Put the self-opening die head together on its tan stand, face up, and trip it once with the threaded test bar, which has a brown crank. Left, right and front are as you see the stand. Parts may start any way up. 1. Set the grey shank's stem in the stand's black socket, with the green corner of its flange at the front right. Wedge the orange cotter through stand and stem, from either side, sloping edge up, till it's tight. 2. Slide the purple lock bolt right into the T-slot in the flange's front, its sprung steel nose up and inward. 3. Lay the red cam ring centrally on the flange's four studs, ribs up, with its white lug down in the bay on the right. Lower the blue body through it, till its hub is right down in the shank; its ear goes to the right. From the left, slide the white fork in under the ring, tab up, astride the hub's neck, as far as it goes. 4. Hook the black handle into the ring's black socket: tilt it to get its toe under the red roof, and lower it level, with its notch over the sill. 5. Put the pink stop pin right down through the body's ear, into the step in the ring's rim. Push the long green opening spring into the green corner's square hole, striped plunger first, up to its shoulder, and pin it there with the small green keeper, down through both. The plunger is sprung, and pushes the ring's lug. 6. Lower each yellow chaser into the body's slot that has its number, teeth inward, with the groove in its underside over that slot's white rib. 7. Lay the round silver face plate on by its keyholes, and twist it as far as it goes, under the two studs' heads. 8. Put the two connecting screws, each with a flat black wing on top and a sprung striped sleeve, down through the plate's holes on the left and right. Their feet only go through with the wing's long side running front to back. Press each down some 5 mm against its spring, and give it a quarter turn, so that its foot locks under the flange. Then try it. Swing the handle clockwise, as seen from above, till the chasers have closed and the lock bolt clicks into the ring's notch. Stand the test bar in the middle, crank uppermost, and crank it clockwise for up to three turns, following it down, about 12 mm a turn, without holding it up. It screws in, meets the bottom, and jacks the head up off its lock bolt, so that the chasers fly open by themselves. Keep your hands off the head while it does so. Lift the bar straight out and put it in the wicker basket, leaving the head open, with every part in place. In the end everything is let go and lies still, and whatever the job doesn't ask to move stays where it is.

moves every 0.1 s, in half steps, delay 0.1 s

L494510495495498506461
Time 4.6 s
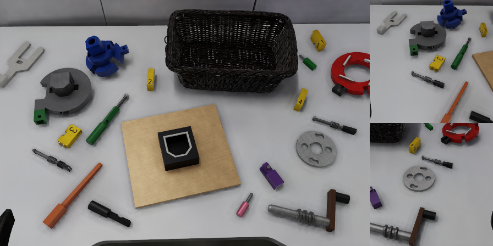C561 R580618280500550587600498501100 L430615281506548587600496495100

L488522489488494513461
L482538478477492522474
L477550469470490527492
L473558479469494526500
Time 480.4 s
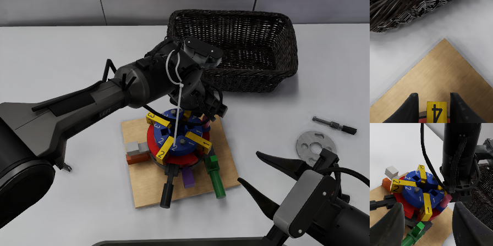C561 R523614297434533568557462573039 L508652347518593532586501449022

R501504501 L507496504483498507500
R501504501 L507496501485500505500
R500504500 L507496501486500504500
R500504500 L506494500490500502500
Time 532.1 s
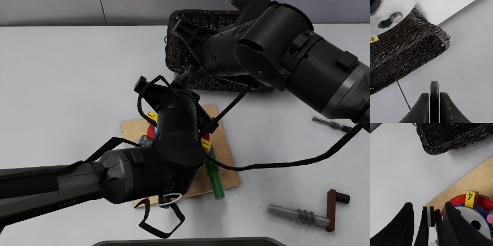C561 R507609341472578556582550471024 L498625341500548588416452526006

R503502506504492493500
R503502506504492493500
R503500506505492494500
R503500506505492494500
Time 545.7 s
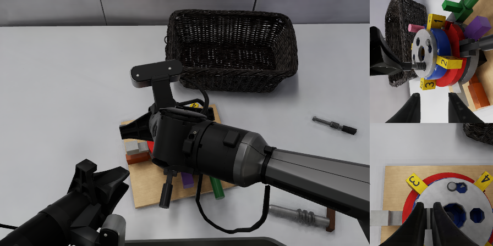C561 R492634328486579560597499524008 L478630299554548569486586452020

R499524501
R499520501
R499518501
R501520501
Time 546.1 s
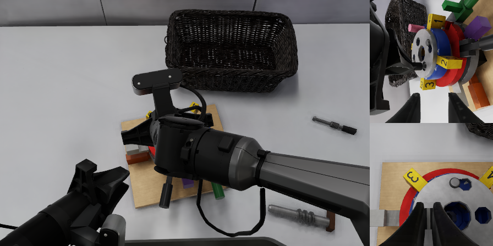C561 R492637328485579560597499524008 L478630299554548569486586452020

R501520501
R501520501
R500520500
R500518500
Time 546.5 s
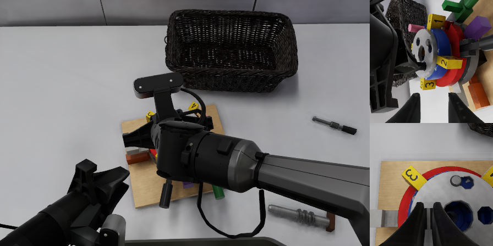C561 R492639328485578560597500524008 L478630299554548569486586452020

R499514501
R500514500
R500512500
R500512500
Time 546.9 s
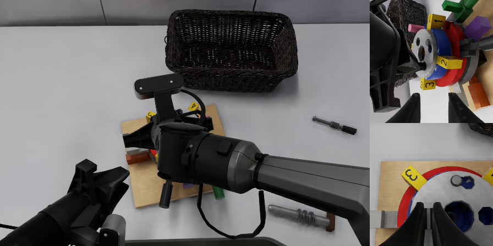C561 R492640329485578561597500524008 L478630299554548569486586452020

R500512500
R500512500
R500512500
R500512500
R500510500
R500506500
R500504500
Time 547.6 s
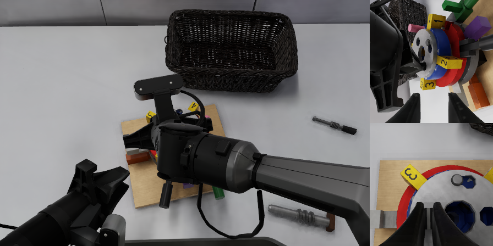C561 R492641329485578560597500524008 L478630299554548569486586452020

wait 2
R501502499500494500493
R501500499500486500493
R499500499500474500493
R499500499501464499493
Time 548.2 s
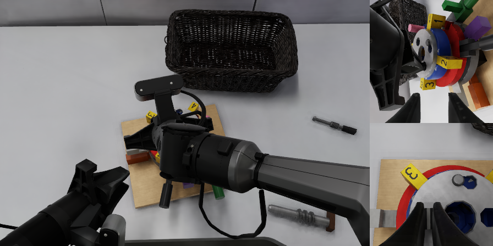C561 R492641329482578559595500530008 L478630299554548569486586452020

R499500499501458499493
R499500499501456499493
R499500499501458499493
R499500499501462499493
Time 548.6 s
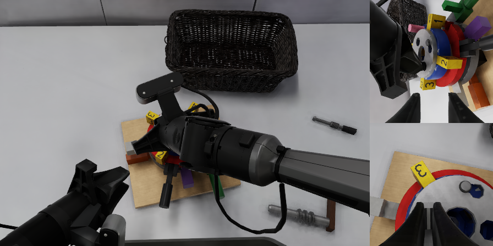C561 R491641329469578554586500551008 L478630299554548569486586452020

R499498499500466500493
R499498499500468500493
R499500499500470500493
R499500499500472500493
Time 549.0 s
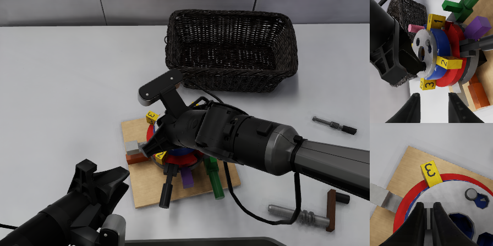C561 R491641329460579547576500565008 L478630299554548569486586452020

R500500497501474499493
R500498497503474500493
R500500497503474500493
R500500497500476500493
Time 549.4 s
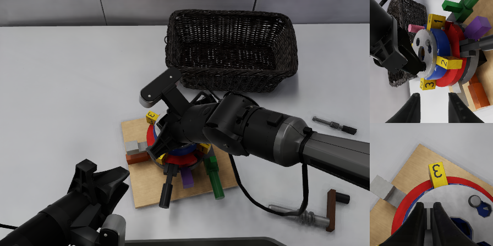C561 R491641329454579541565499576008 L478630299554548569486586452020

R500500497500476500493
R500500497500474500493
R500500497501472499493
R500500497500472497493
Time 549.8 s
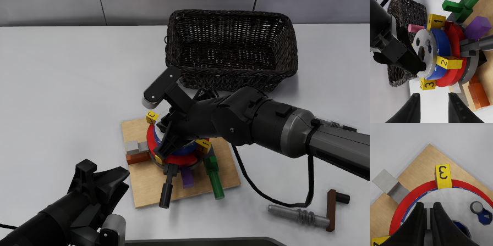C561 R491641329448578535555499584008 L478630299554548569486586452020

R498500496500470497493
R498500496500468497493
R498500496500464497493
R498500496499460499493
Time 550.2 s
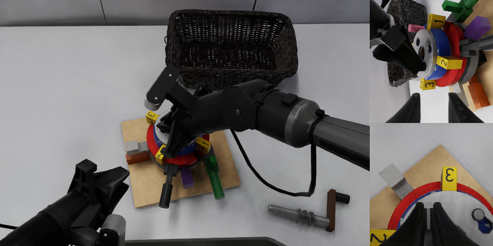C561 R491641328444578526541499591008 L478630299554548569486586452020

R500500494499454499493
R500498494500450500493
R498498493501448499493
R498498493501446499493
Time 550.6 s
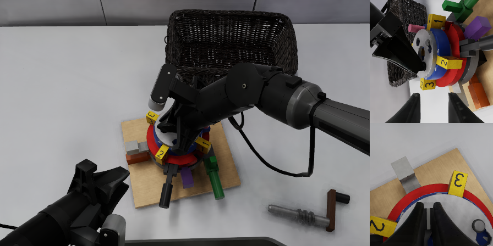C561 R491641328439579509514499599008 L478630299554548569486586452020

R500498492501446499493
R500498492500446500493
R500498492500452500493
R502498491500456500493
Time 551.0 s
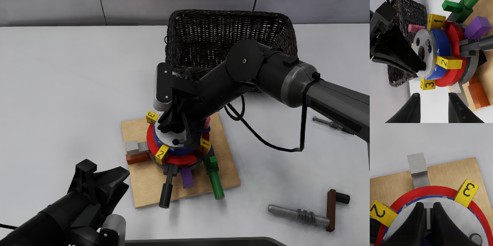C561 R491641328439579493488499599008 L478630299554548569486586452020

R502498491500462500493
R502498491500468500493
R501498493500478500493
R503498494500486500493
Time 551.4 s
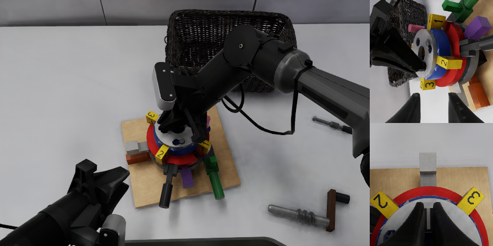C561 R491641328440579486475499597008 L478630299554548569486586452020

R501498493500492500493
R501498493500494500493
R501498493499494499493
R503498494499494499493
R501498493
R501498496
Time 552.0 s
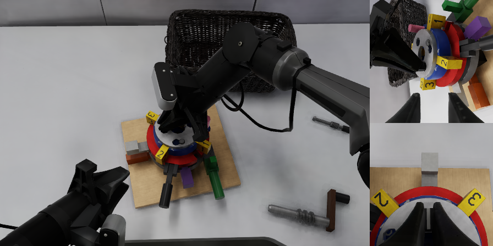C561 R491641328440579485474499597008 L478630299554548569486586452020

R501498496
R501498496
R501498496
R501498496
R501498496
hold
